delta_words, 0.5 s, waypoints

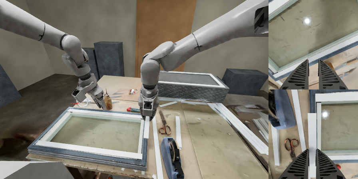R 71 457 448, 4 98 18, -99 1 16, 22. L -209 446 535, 13 97 21, -81 -2 59, 32. Base. Camera 573, -1 51 86, 100 1 0

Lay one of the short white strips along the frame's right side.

R left 32 down 26 near 25 ccw 1 close 4 L left 7 up 4 near 2 ccw 11 open 2 B500500500
